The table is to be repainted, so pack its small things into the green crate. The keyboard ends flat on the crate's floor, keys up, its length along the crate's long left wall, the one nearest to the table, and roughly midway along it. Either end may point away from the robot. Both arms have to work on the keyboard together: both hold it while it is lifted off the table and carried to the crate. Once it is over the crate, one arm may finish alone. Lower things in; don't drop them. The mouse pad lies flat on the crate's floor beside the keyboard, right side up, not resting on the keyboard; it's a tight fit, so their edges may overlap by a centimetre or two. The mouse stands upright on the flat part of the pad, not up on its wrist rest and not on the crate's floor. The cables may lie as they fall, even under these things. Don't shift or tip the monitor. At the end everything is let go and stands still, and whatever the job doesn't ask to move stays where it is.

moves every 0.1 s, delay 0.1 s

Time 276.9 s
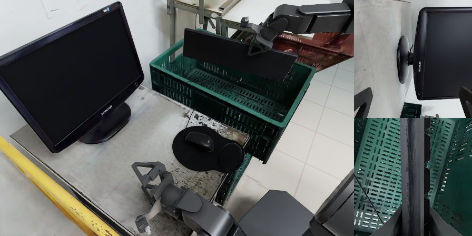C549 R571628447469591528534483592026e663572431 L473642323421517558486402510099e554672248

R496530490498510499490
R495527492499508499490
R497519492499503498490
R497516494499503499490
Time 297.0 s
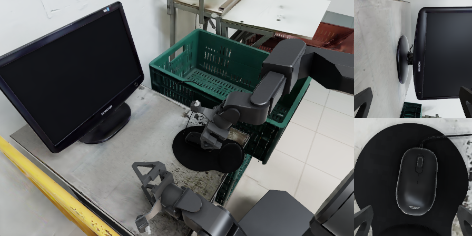C549 R525654365469594512539501592094e588598408 L473642323421517558486401510099e554672248

R499498503
R500499501
hold
hold
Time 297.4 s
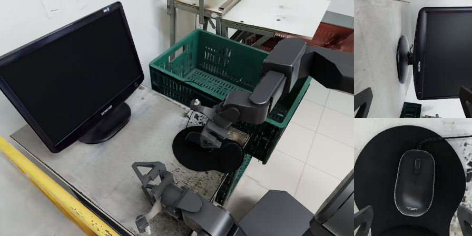C549 R525654366468594513539501592094e590598409 L473642323421517558486401510099e554672248

hold
R499500506500493501500
R498500512501486503500
R500501520501485504500
R500501518501484503500
R500500508500491502500
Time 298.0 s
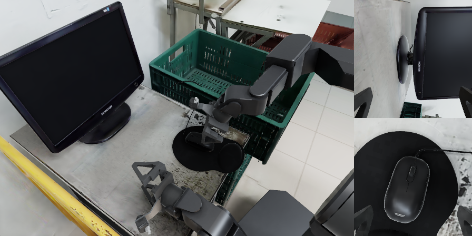C549 R524654370463593507520501598094e595597414 L473642323421517558486401510099e554672248

R499499508501493502500
R498499506500489503500
R499500512500491502500
R500501512501497501500
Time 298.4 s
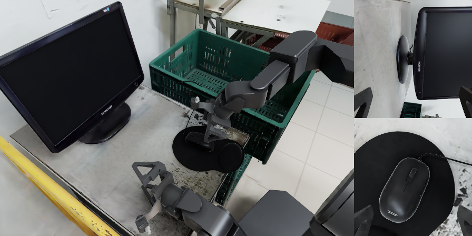C549 R524654373460592501505501600094e600596418 L473642323421517558486401510099e554672248

R498499507501496502500
R498499504500492502500
R499500510500493501500
R498501512500494502500
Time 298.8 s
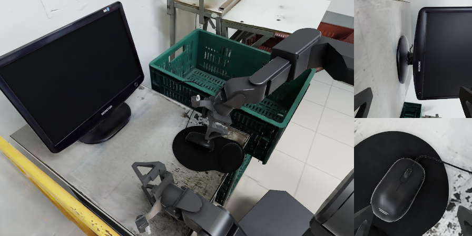C549 R524654375458591497495501600094e604596420 L473642323421517558486401510099e554672248

R498500507500496502500
R499501504
hold
hold
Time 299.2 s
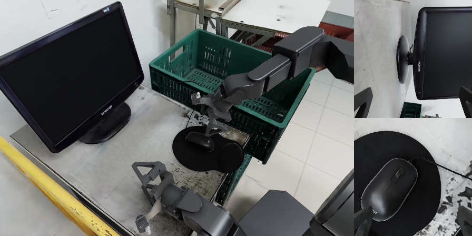C549 R523654378457590495491501600094e606595421 L473642323421517558486401510099e554672248

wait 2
R500500493500508498500
R501499487500515497500
R501499473498513497500
R502499466497512496500
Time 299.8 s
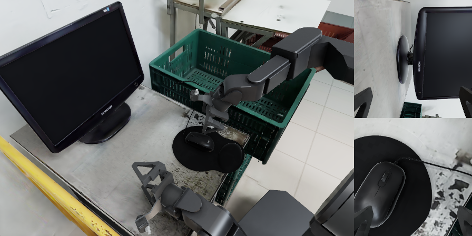C549 R523654378459591506511499599094e602595419 L473642323421517558486401510099e554672248

R502500473498513496500
R502502475498510497500
R502502478497507498500
R503503484497503498500
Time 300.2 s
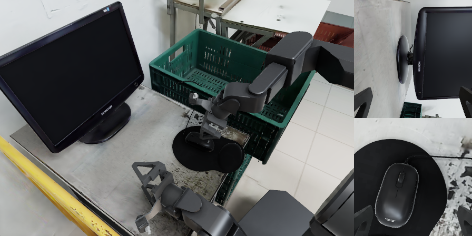C549 R523653373463592512528498596094e594595413 L473642323421517558486401510099e554672248

R503504485497504498500
R503503485498507498500
R502503480497506497500
R502504481497506497500
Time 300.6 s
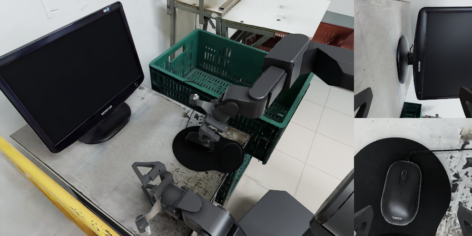C549 R523653370467593515537498593094e590596410 L473642323421517558486401510099e554672248

R502504487498504498500
R501504491
R501504493
R502504494
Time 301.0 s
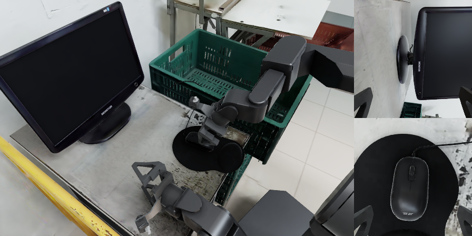C549 R523653368468593516541498591094e588596408 L473642323421517558486401510099e554672248

R502504494
R502504494
R501504494
R501502496
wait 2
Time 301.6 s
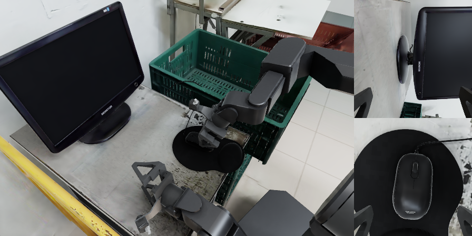C549 R524654367469594515541499591094e587598407 L473642323421517558486401510099e554672248

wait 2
R496510498499508500500
R491521497499515500500
R489526495499512499500
R490523499500508500500
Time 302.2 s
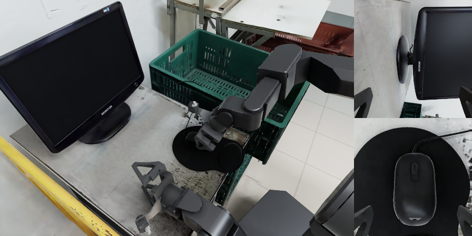C549 R522660364472595516552500585094e585603404 L473642323421517558486401510099e554672248

R490518508502505501500
R493518507
R495512505
R498505503501500500495
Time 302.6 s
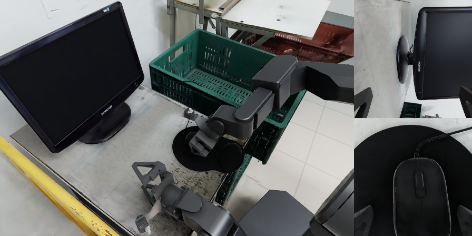C549 R520667366473594518556500583094e584609401 L473642323421517558486401510099e554672248

R498500503501500500495
R498499502501500501492
R498499503501500501492
R499500502501500500492
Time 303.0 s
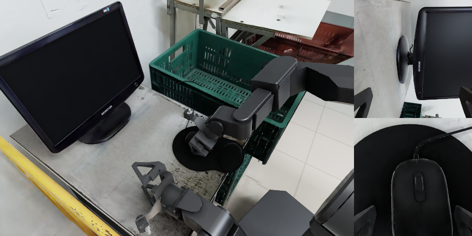C549 R519667366472594519556500583083e584609401 L473642323421517558486401510099e554672248

R499500502501500500492
R499499502501500501492
R499499501501500501492
R500499500500500500492
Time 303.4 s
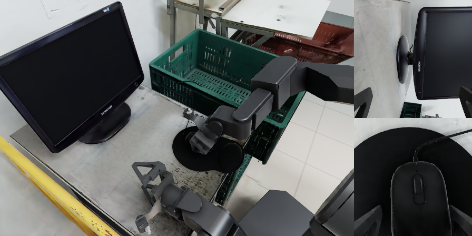C549 R519667367472594519556500583073e584609401 L473642323421517558486401510099e554672248

R500499500500500500492
R500499500500500500492
R500500500500500500492
R500500499500500500492
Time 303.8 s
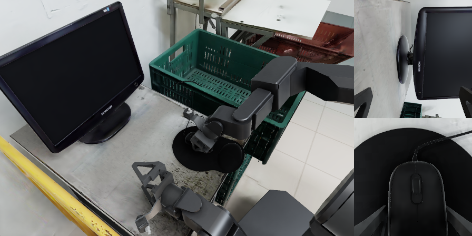C549 R519667367472594519556500583059e584609401 L473642323421517558486401510099e554672248

R500500499500500500492
R500500499500499500492
R500500499500499500495
R500500500500500500495
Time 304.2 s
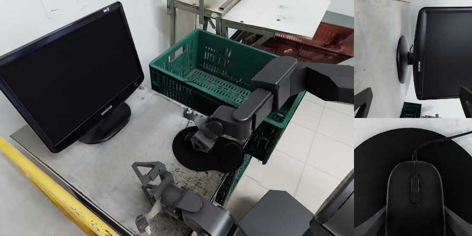C549 R519667367472594519556500583057e584609401 L473642323421517558486401510099e554672248

R500500500500500500506
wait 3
R496490503
R492479507
R492480506
